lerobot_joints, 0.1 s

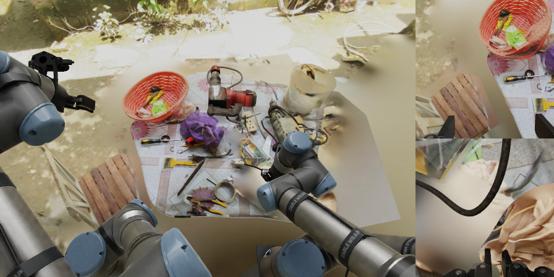R joints -63 -71 -147 -52 90 38, 303 -302 71, 0 0 -100, -21 -98 0, 15. L joints -45 -54 -111 -86 71 41, 370 366 417, 45 -1 -89, 1 -100 1, 87. Camera -105 -34 973, 57 0 -82, 3 -100 1
{"right_j1.pos": -63.1, "right_j2.pos": -71.0, "right_j3.pos": -146.7, "right_j4.pos": -52.3, "right_j5.pos": 90.0, "right_j6.pos": 38.4, "right_grip.pos": 17, "left_j1.pos": -44.7, "left_j2.pos": -53.5, "left_j3.pos": -110.9, "left_j4.pos": -86.5, "left_j5.pos": 71.1, "left_j6.pos": 41.2, "left_grip.pos": 99}

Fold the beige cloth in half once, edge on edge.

{"right_j1.pos": -63.2, "right_j2.pos": -70.6, "right_j3.pos": -146.9, "right_j4.pos": -52.3, "right_j5.pos": 90.3, "right_j6.pos": 38.4, "right_grip.pos": 0, "left_j1.pos": -44.7, "left_j2.pos": -53.5, "left_j3.pos": -110.9, "left_j4.pos": -86.5, "left_j5.pos": 71.1, "left_j6.pos": 41.2, "left_grip.pos": 100}
